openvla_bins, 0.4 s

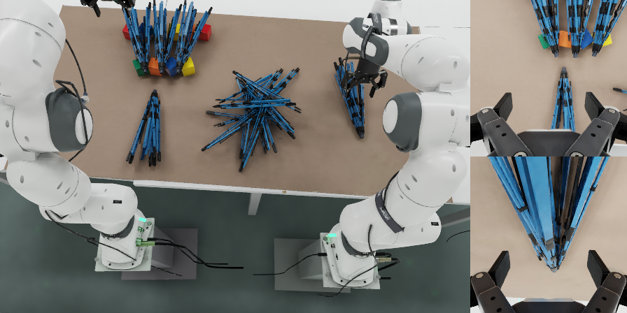R 458 -221 1193, 0 70 71, 100 -2 2, 87. L -366 -428 979, -3 39 92, 100 2 2, 88. Camera 1097, 0 -38 -93

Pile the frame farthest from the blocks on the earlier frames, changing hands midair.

128 127 128 128 128 129 254 128 128 128 128 128 128 255
